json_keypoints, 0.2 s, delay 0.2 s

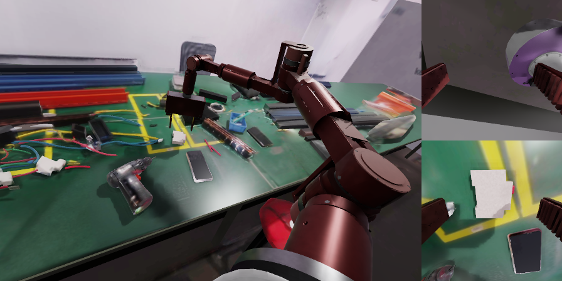R 631 -654 79, 0 0 -100, -74 -68 0, 92. L 317 414 -31, -31 1 -95, 0 -100 -2, 92. Base. Head -54 46. Camera 160 -42 633, 35 -71 -61, -77 -59 24
{"right": {"points": [631.5, -654.7, 198.6, 672.3, -616.7, 78.5, 589.9, -692.2, 78.7]}, "left": {"points": [354.4, 412.3, 82.5, 316.7, 358.0, -32.2, 316.6, 470.0, -30.5]}, "base": [0.0, 0.0, 0.000], "head": [-0.943, 0.801]}

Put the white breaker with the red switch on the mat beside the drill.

{"right": {"points": [633.2, -661.3, 172.6, 673.7, -623.7, 52.3, 590.6, -698.8, 53.0]}, "left": {"points": [354.3, 412.3, 82.6, 316.5, 358.1, -32.2, 316.5, 470.1, -30.5]}, "head": [-0.942, 0.799]}
